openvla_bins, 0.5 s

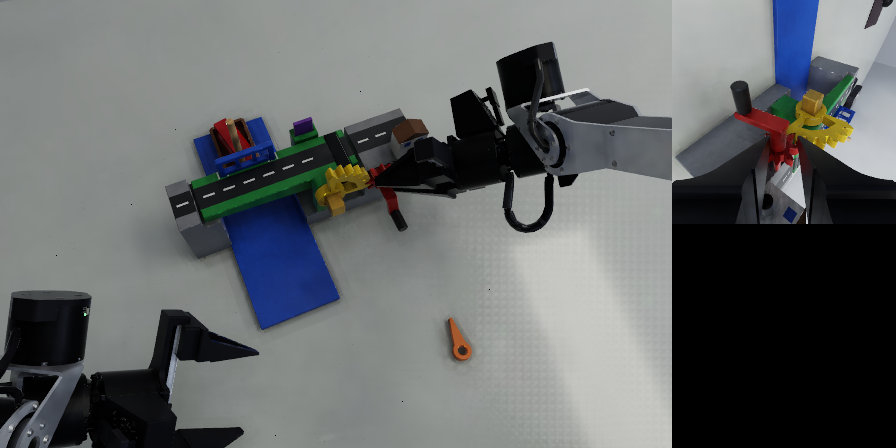R 64 -50 625, -84 17 52, -54 -13 -83, 24. L -97 169 524, 78 11 61, 20 -98 -9, 82. Camera 636, 0 -42 -91

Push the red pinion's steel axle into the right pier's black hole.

147 124 115 128 127 128 67 133 117 122 109 119 119 119
